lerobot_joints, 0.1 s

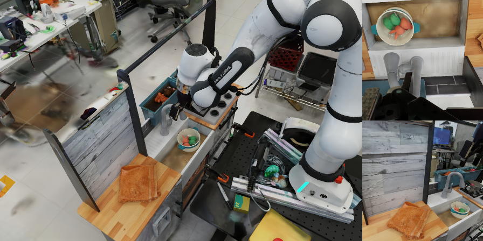R joints 1 13 4 -137 -6 160 10, 544 52 406, 17 0 -99, 0 100 1, 90. Camera 88 700 1267, 38 -54 -75, -82 -57 0
{"j1.pos": 1.4, "j2.pos": 13.0, "j3.pos": 3.6, "j4.pos": -137.0, "j5.pos": -6.1, "j6.pos": 160.4, "j7.pos": 10.2, "grip.pos": 100}

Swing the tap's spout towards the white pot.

{"j1.pos": 1.6, "j2.pos": 12.3, "j3.pos": 3.3, "j4.pos": -137.5, "j5.pos": -5.7, "j6.pos": 160.1, "j7.pos": 9.4, "grip.pos": 100}
